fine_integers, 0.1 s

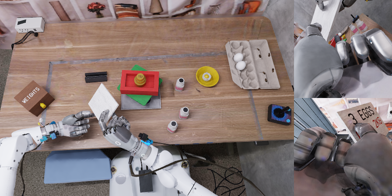R 386 156 219, 98 18 1, 11 -58 -80, 4, tips -43 -156 226, -43 -166 226, -19 -137 131, 1 -142 128, 18 -151 119. L 392 228 168, -12 -84 53, 6 -54 -84, 40, tips -81 140 222, -81 189 223, -42 139 132, -21 145 131, -2 149 119. Camera 102 24 1036, 37 -2 -93, -6 -100 0
38552,15581,21949,-16785,6661,-15424,444,-4330,-15612,22584,-4280,-16627,22564,-1901,-13748,13108,70,-14201,12826,1809,-15062,11900,39193,22767,16814,-2110,-14986,27460,3953,-8148,13951,22216,-8094,18931,22257,-4166,13861,13162,-2071,14468,13145,-171,14921,11931

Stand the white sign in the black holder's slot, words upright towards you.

38594,15377,21910,-16822,7090,-14549,0,-4332,-15608,22586,-4276,-16625,22563,-1895,-13736,13126,70,-14201,12825,1809,-15063,11899,38817,26034,14828,-2933,-16011,27651,4403,-8192,13853,22228,-8137,19044,22268,-4167,13865,13154,-2071,14470,13140,-171,14921,11931
